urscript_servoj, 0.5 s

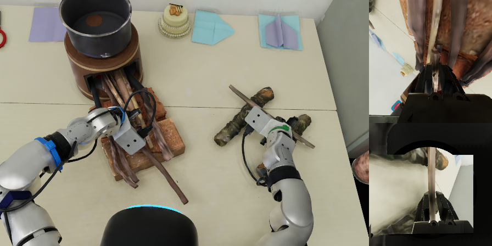R joints -62 -51 59 42 12 27 16, 440 -304 51, 73 -21 -65, 53 -42 73, 13. L joints -80 54 -78 11 17 -4 -44, 393 95 88, 51 -26 -82, -46 72 -51, 11. Camera 6 -10 847, 45 -4 -89, 6 -100 7
servoj([-1.0754, -0.8959, 1.0271, 0.7298, 0.2176, 0.4775, 0.2787]) # right
rq_move(212) # right
servoj([-1.4004, 0.9420, -1.3624, 0.1987, 0.2993, -0.0669, -0.7627]) # left
rq_move(221) # left

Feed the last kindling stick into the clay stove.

servoj([-1.2048, -1.0063, 1.0115, 0.4818, 0.3024, 0.7380, 0.4842]) # right
rq_move(255) # right
servoj([-1.3946, 0.9418, -1.3624, 0.2034, 0.2993, -0.0757, -0.7467]) # left
rq_move(187) # left
